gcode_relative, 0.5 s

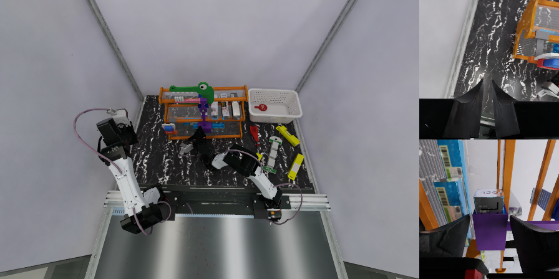R 387 100 121, 92 39 1, -2 2 100, 70. L 246 402 297, 80 18 -57, 23 -97 1, 15. Camera -152 17 975, 49 2 -87, 3 -100 -1

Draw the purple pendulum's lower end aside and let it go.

T1 G91 G1 X-0.3 Y0.8 Z0.6 A0.3 B-0.2 C0.0 S42.5
T2 G91 G1 X0.0 Y0.0 Z0.0 A0.0 B0.0 C0.0 S13.9
